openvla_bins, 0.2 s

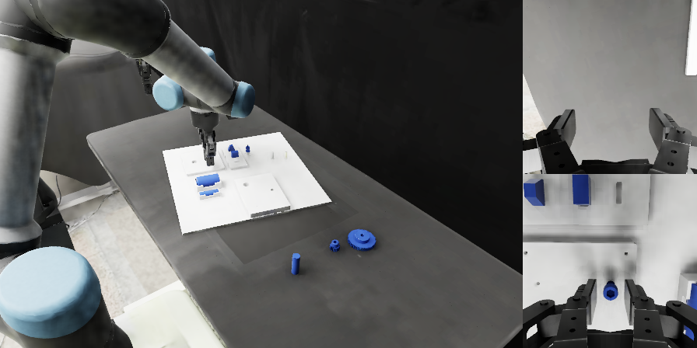R -149 -49 1141, 0 82 57, 31 54 -78, 24. L -350 -270 1238, 1 82 58, 31 55 -78, 60. Camera 660, 0 -82 -57

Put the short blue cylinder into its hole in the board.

128 126 127 128 128 128 73 128 128 128 128 128 128 179
